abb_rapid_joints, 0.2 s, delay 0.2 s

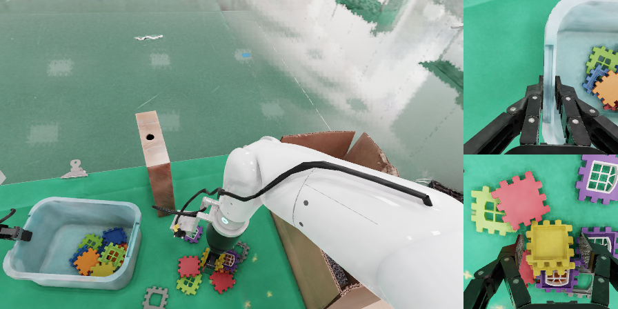R joints 91 -80 -87 34 -99 -64 52, 466 -128 24, 6 12 -99, 89 -46 0, 65. L joints -94 63 65 -32 103 64 -75, 566 282 108, 28 -14 -95, -26 -96 7, 13. Camera 222 -55 745, 60 -22 -77, -23 -97 10
T_ROB_R: MoveAbsJ [91.2,-79.5,-87.1,34.5,-99.3,-63.6,51.8], vmax, fine, tool0;
T_ROB_R: g_MoveTo 65.4;
T_ROB_L: MoveAbsJ [-93.5,62.7,64.9,-32.2,102.6,63.9,-74.7], vmax, fine, tool0;
T_ROB_L: g_MoveTo 13.5;

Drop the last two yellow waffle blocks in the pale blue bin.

T_ROB_R: MoveAbsJ [91.2,-79.8,-87.2,34.8,-99.5,-63.6,52.6], vmax, fine, tool0;
T_ROB_R: g_MoveTo 40.9;
T_ROB_L: g_MoveTo 3.1;
